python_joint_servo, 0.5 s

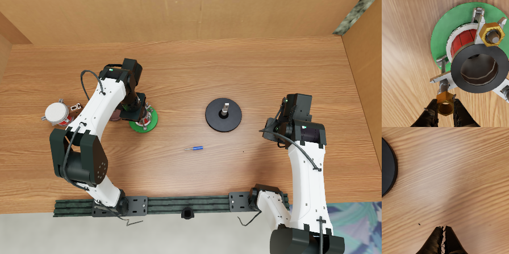R joints -12 64 55 -63 2 7, 223 -304 174, 31 -10 -95, -34 -94 -1, 0. L joints -12 106 84 -72 2 -91, 318 174 123, -7 -2 -100, 98 -20 -6, 15. Camera 4 -19 907, 32 0 -95, -3 -100 -1
right.servo_j([-0.202, 1.111, 0.955, -1.095, 0.038, 0.126])
right.gripper.move(0.000)
left.servo_j([-0.204, 1.846, 1.471, -1.259, 0.039, -1.580])
left.gripper.move(0.015)

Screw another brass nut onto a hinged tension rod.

left.servo_j([-0.203, 1.887, 1.470, -1.258, 0.045, -1.578])
left.gripper.move(0.000)
